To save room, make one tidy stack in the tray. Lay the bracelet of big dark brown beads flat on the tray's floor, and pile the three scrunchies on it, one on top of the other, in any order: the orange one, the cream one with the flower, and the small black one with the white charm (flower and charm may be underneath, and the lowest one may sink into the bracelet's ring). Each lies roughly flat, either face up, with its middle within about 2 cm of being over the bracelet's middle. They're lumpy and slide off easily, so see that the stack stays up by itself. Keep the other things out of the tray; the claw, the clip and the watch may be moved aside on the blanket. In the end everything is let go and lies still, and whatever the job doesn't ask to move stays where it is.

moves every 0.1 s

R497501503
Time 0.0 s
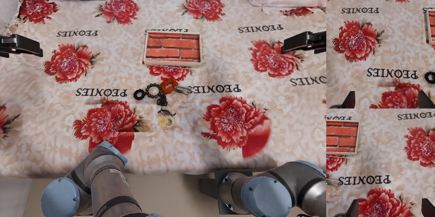C567 R595590329501588547600499500088 L409590325498588547600501503087

R488505511498502502500
R474510523496504504500
R457518538493506507500
R437527551490509510500
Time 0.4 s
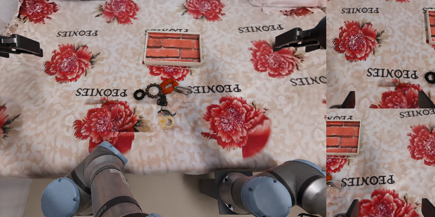C567 R590592333500590544600501497088 L409590325498588547600501503087

R417538561487511511500
R398551568484514512500
R416543553487511509500
R403554553485513509500
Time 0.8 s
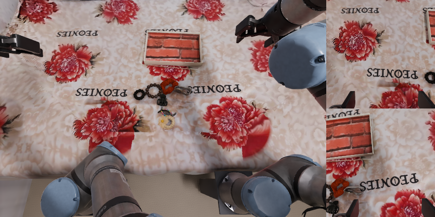C567 R569603348496594534599509487088 L409590325498588547600501503087

R391566550483515508500
R410555539487512506500
R395569537484515505500
R384583531483517503500
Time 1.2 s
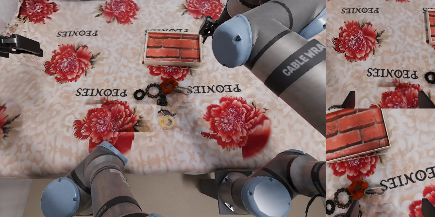C567 R546617358494597522596512474088 L409590325498588547600501503087

R405569523486514502500
R394583517485516501500
R422563510489512500500
R411577505488514499500
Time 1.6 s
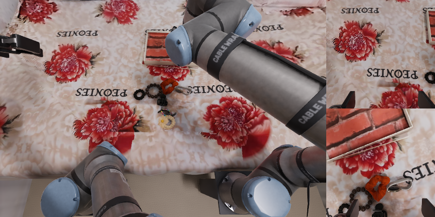C567 R522635363495599511592509461088 L409590325498588547600501503087

R403589498486515498500
R421573497489512498500
R417582491488513497500
R421584485489514496500
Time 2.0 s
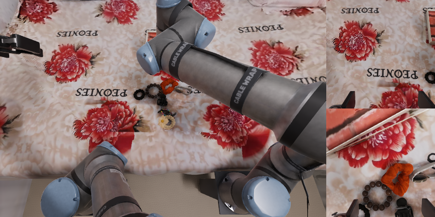C567 R502654362497600501587503450088 L409590325498588547600501503087

R424585482490514495500
R433578480491512495500
R449561483493510496500
R466541488495506498500
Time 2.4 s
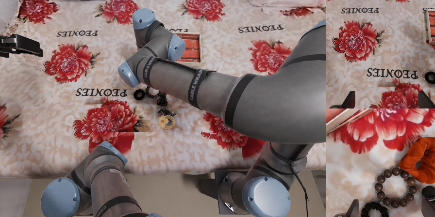C567 R486673358501600494581496442088 L409590325498588547600501503087

R480524493497504499500
R489512496
R494506498
R497503499
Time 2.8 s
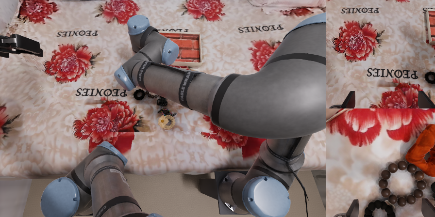C567 R483677356501600492580494440088 L409590325498588547600501503087

R498501500
hold
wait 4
R499506502501500500460
R500512504502500500460
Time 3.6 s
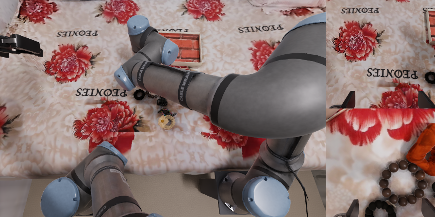C567 R482677356501600492579494440088 L409590325498588547600501503087

R500514505502500499460
R502519505
R502521504502500499464
R502519503502500499479
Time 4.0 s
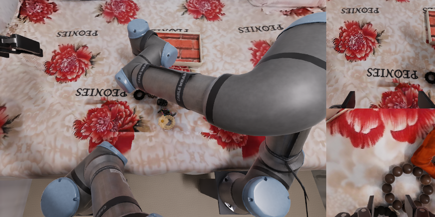C567 R482681358502600493579495439047 L409590325498588547600501503087

R502518502501500500493
R502517501501500500493
R502517500
R502517499
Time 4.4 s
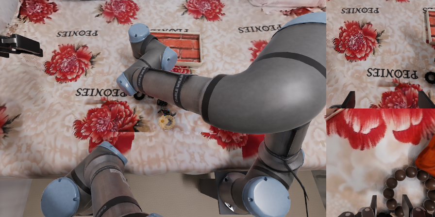C567 R482685358501600494579495439040 L409590325498588547600501503087

R502518499
R502518499
R502515499
R502513499
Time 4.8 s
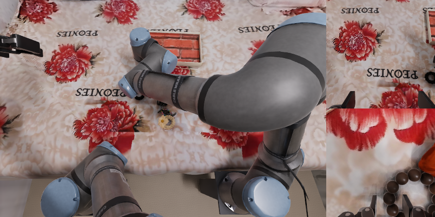C567 R482689358501600494579496439040 L409590325498588547600501503087

R502509499500500499492
R501506499500500499492
R501504499500500499460
R501503499500500500460
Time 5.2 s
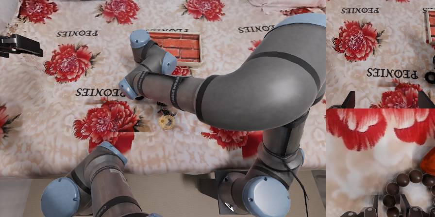C567 R482691358502600494579495439033 L409590325498588547600501503087

R501502500500500500465
R501501500500500500468
R502501500500500500479
R502501500500500500479
R502495499500500500479
R502489499
R503476502
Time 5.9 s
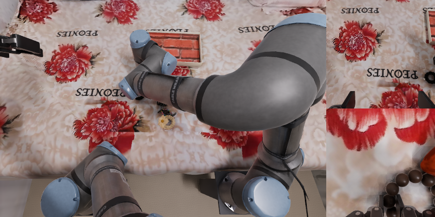C567 R483690358502600494579495439021 L409590325498588547600501503087

R504463505
R507453515
R510447522
R510458520
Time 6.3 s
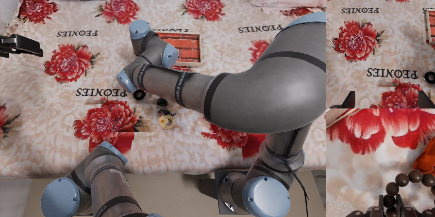C567 R484681360502600494579495439021 L409590325498588547600501503087

R508470515
R505482509
R503490505
R502494503
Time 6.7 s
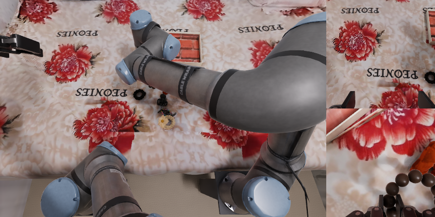C567 R485676363502600494579495439021 L409590325498588547600501503087

R502496501
R501498500
hold
hold
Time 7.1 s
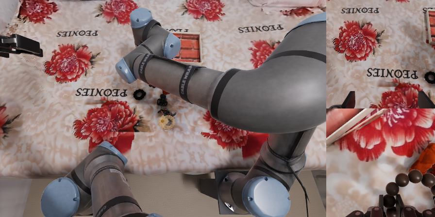C567 R485675364502600494579495439021 L409590325498588547600501503087

hold
hold
R500502499
R500502499
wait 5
R500500503
R502499510500496500490
R504498521500492500490
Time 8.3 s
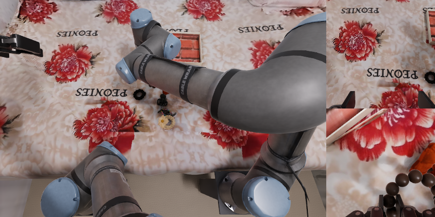C567 R485675364501600495580496440021 L409590325498588547600501503087

R508498535500486501490
R512497548501481501490
R516497560501476502490
R521497569501472502490
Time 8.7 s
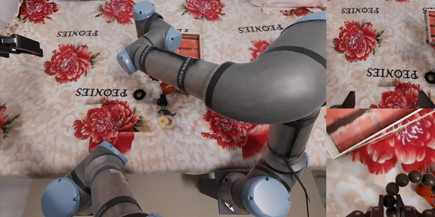C567 R487674374501600495588497452021 L409590325498588547600501503087

R527497576502469502490
R532497580502468501490
R537498582502467501490
R540499580502467501490
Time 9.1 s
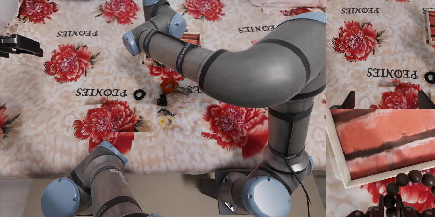C567 R494673393501600497597499477021 L409590325498588547600501503087

R542499576502468500490
R542500569502470500490
R540500560502474500490
R535501548501478500490
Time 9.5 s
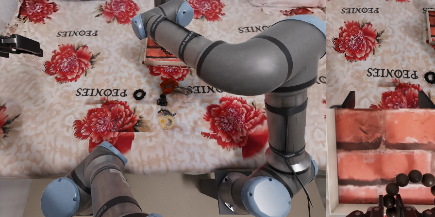C567 R503673410501600499600500501021 L409590325498588547600501503087

R527501535501484500490
R518502523500490500490
R511502513500494500490
R506502507500497500490
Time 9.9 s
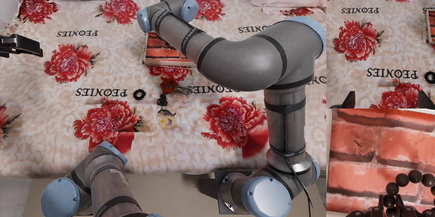C567 R508673417500600500599500512021 L409590325498588547600501503087

R504501503
R502501502
R502501501
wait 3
R501507502
R500513503
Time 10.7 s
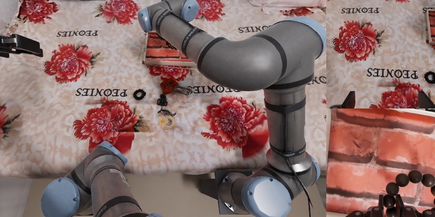C567 R509673417500600500599500513021 L409590325498588547600501503087

R500518504499500500490
R500520504
R500522504
R499523504498500500490
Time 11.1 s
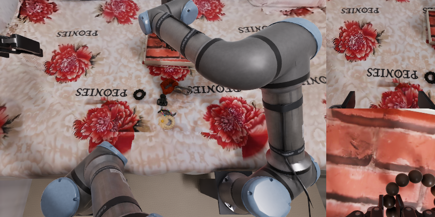C567 R509678418501600499599500513021 L409590325498588547600501503087

R499524503
R499522503
R499521502
R499520502
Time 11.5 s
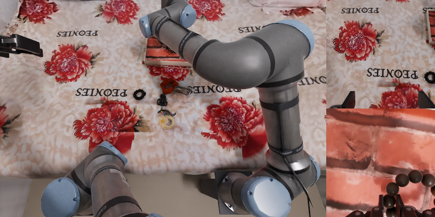C567 R509683419501600498599500513021 L409590325498588547600501503087

R499518501
R500518500
R500515499
R500513499
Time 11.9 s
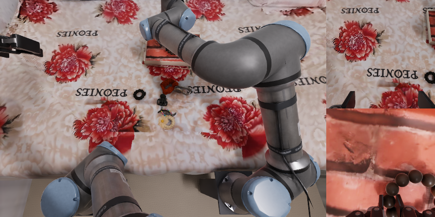C567 R509687419501600498599500513021 L409590325498588547600501503087

R500509499
R500507500
R500505500500500500515
R500503500500500500515
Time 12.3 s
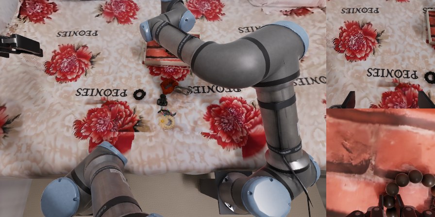C567 R509688419501600498599500513021 L409590325498588547600501503087

R500502499500500500515
R500501499500500500515
R500495499500500500513
R500489500
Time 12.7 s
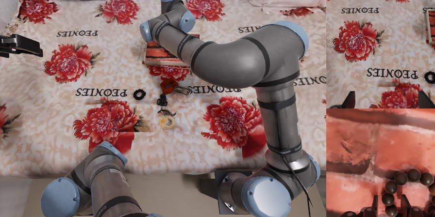C567 R509689419501600498599500513036 L409590325498588547600501503087

R500473500
R500456500
R500442501500500501540
R500433501500500501540
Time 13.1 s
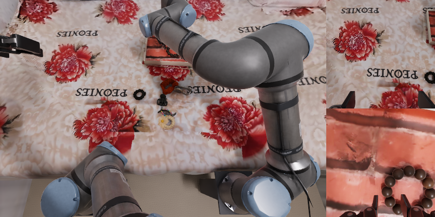C567 R509681419501600498599500513036 L409590325498588547600501503087

R500446501500500501540
R500461500500500500540
R500476500500500500540
R500487500500500500525
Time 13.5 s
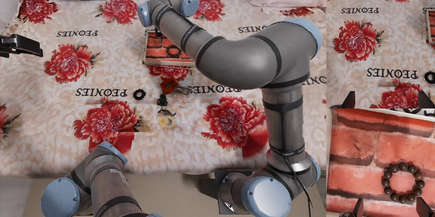C567 R509671419500600498599500513076 L409590325498588547600501503087

R500492500500500500512
R500495500500500500512
R500496500
R500496500
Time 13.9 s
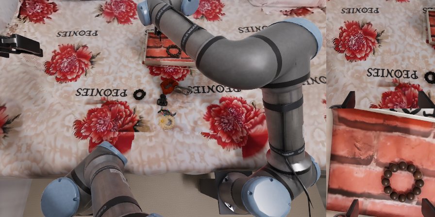C567 R509670419500600498599500513087 L409590325498588547600501503087

R500497500
R500497500
R500498500
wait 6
R497501497500498500500
R488502489500493500500
